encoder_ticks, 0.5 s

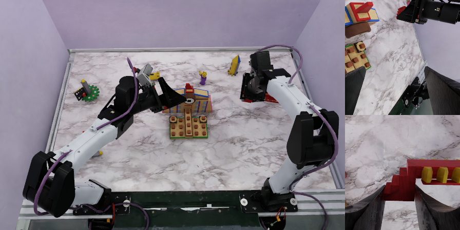R joints 7 98 77 -41 7 15, 390 -267 108, 47 -6 -88, -16 -99 -2, 38. L joints -29 75 49 9 27 -49, 303 31 229, 54 -80 -26, -32 -48 82, 83. Camera -166 52 944, 50 -1 -87, -1 -100 0
2131,3168,2924,1582,2125,2220,38,1718,2896,2607,2148,2357,1488,83

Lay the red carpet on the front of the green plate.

2185,2992,2802,1614,2006,2033,0,1612,2956,2563,2308,2347,1441,84
